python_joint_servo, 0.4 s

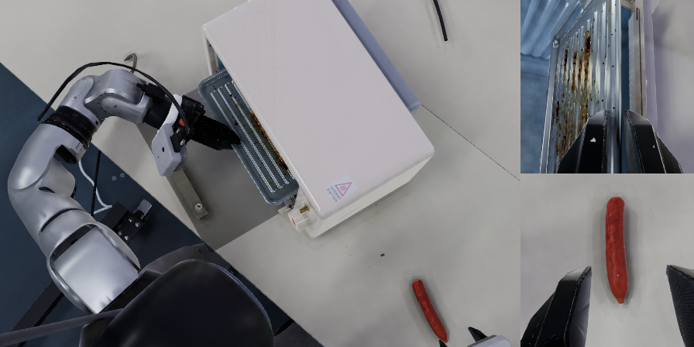R joints -4 -67 -11 2 24 10 73, 249 -235 73, 35 67 -65, 91 -41 6, 40. L joints -5 57 4 22 2 -73 -47, 240 177 80, 41 -83 -38, -50 14 -85, 8. Camera 69 -39 919, 19 18 -97, 69 -73 0
right.servo_j([-0.074, -1.163, -0.195, 0.028, 0.411, 0.178, 1.283])
right.gripper.move(0.040)
left.servo_j([-0.088, 0.997, 0.078, 0.385, 0.031, -1.268, -0.829])
left.gripper.move(0.008)

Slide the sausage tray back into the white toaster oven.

left.servo_j([-0.230, 1.000, 0.001, 0.460, 0.000, -1.240, -0.870])
left.gripper.move(0.000)
